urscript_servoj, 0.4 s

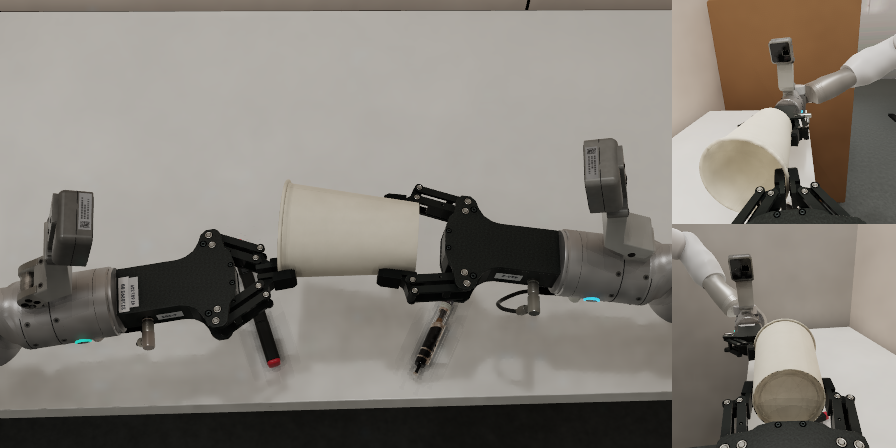R joints 51 39 -67 -67 68 -24 66, 443 -31 183, 2 99 10, 100 -2 0, 64. L joints -79 55 116 -89 -81 -42 -40, 405 56 187, 21 -98 5, -98 -21 0, 4. Camera 61 -15 854, 51 4 -86, 7 -100 -1
servoj([0.8887, 0.6881, -1.1663, -1.1700, 1.1817, -0.4140, 1.1459]) # right
rq_move(30) # right
servoj([-1.3785, 0.9625, 2.0313, -1.5529, -1.4124, -0.7253, -0.6984]) # left
rq_move(241) # left

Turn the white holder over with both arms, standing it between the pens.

servoj([0.8896, 0.6868, -1.1683, -1.1707, 1.1813, -0.4142, 1.1434]) # right
rq_move(176) # right
servoj([-1.3785, 0.9623, 2.0313, -1.5529, -1.4124, -0.7251, -0.6960]) # left
rq_move(179) # left
